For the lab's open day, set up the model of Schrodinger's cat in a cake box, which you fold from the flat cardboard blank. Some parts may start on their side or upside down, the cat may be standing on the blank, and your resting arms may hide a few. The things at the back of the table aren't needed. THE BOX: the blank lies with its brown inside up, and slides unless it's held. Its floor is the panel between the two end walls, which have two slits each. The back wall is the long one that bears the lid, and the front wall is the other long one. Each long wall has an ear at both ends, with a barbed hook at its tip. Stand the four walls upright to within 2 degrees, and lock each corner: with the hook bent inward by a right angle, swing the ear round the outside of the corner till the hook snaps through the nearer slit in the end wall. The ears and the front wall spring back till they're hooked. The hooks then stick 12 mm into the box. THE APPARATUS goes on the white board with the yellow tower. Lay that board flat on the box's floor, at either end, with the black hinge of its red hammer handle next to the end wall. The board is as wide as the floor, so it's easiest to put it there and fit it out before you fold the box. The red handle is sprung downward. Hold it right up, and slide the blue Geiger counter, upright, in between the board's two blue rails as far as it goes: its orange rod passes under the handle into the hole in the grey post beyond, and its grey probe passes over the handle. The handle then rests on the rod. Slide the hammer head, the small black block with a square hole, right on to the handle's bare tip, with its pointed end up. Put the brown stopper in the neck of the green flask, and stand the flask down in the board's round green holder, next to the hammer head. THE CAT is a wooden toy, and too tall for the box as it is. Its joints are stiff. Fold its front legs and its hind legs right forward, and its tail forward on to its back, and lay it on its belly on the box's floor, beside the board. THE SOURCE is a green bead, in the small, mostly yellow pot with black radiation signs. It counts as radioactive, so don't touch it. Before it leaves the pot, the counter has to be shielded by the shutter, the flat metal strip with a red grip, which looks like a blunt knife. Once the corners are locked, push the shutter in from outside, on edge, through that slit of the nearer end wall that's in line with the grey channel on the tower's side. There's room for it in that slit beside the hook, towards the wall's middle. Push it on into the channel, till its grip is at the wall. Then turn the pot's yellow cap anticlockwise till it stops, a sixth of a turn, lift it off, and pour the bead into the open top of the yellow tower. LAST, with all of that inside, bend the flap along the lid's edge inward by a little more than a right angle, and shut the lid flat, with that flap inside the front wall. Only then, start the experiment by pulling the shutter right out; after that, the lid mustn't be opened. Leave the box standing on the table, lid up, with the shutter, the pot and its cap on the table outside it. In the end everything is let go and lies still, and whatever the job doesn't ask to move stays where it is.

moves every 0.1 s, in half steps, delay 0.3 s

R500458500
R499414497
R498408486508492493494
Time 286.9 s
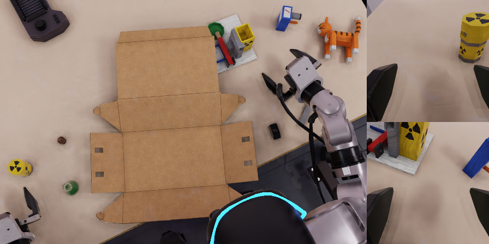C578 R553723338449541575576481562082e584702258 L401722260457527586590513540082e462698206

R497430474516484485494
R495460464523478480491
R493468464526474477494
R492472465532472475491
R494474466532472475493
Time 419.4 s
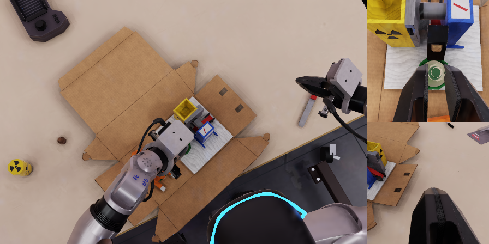C578 R555694317421543544549501587000e604666253 L498720290544578544570500429017e456687235

L500502500500500500514
L498502499500500500514
L498502499498500499511
hold
hold
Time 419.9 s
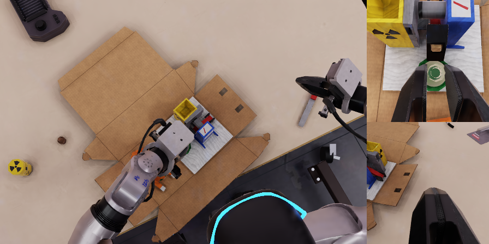C578 R555694317421543544549501587000e604666253 L498721290544578545570501429024e456687235

hold
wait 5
L491474491
L482446483
L460446481500492500500
L444460487498484499500
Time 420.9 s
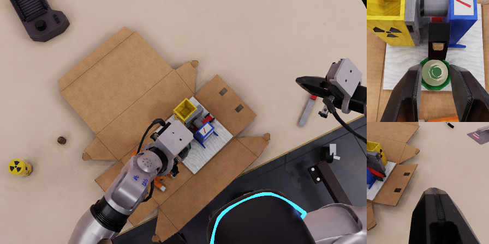C578 R555694317421543544549501587000e604666253 L498721290544578545571501429030e456686234

L429484496496474500505
L423496499494472499505
L428504502494472499500
L427504506494472499500
L423504508495472502500
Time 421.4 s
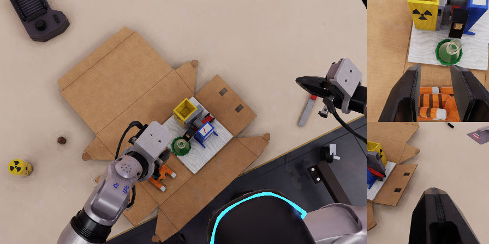C578 R555694317421543544549501587000e604666253 L486713287537579548578501437033e452681230

L424506507495472502500
L422506506495472502506
L419508504495470502506
L420506505495470502500
L420506505495470502500
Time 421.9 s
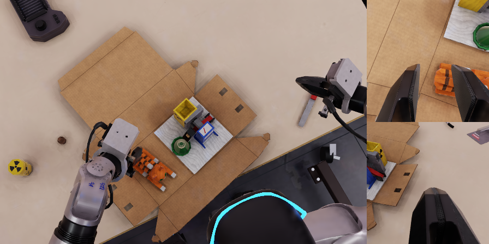C578 R555694317421543544549501587000e604666253 L470715288527582550589498455035e450678226

L417506503494470504500
L420506502494472504500
L420506502494472504500
L418508501492470503500
L422508501494472504500
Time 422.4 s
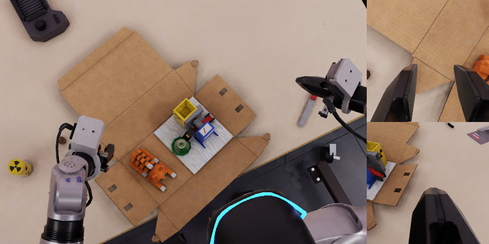C578 R555694317421543544549501587000e604666253 L453716289515585550597498475039e449676225

L450508499495482502500
L459506498497486501500
L462504500497486501500
L462504502496486503500
L469504501496488503500
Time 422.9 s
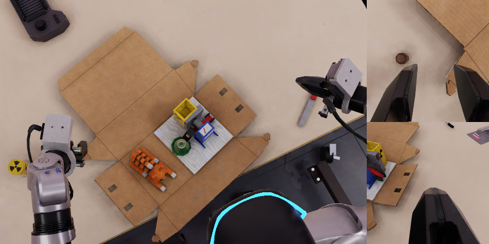C578 R555694317421543544549501587000e604666253 L439718289505587548600499493039e449674228

L472504498497492501500
L477502498497492501500
L479502501497494501500
L482502500497494501500
L480502500499494502500
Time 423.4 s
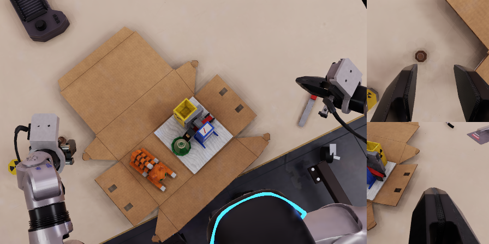C578 R555694317421543544549501587000e604666253 L432718289500588547600499502039e450673231

L483502499499494502500
L491500500
L496500500
hold
hold
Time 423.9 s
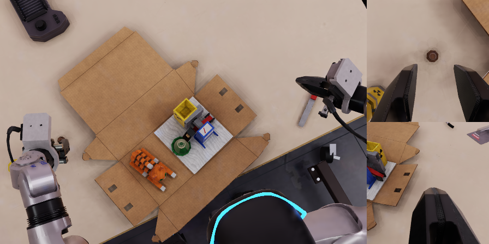C578 R555694317421543544549501587000e604666253 L429719289498589546600499506039e450673233

L497516505499504502500
L496528509499508502500
L496532509499508502500
L492526507498506504500
L495520506
L496516505
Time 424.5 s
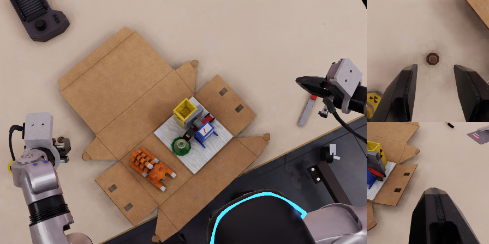C578 R555694317421543544549501587000e604666253 L429722290499589546600499504039e451674234

L497514505
L497516505
L497516505
L497514505
L498508504
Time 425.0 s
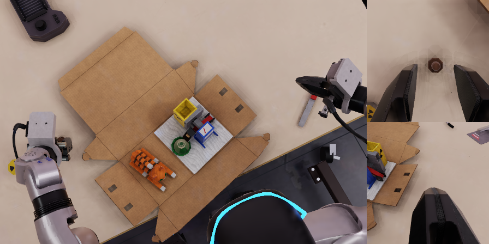C578 R555694317421543544549501587000e604666253 L428726292499589545600500501039e452676237

hold
L497498501502502501461
L499498502502502501461
L500498500500502500476
L499500497499500502486
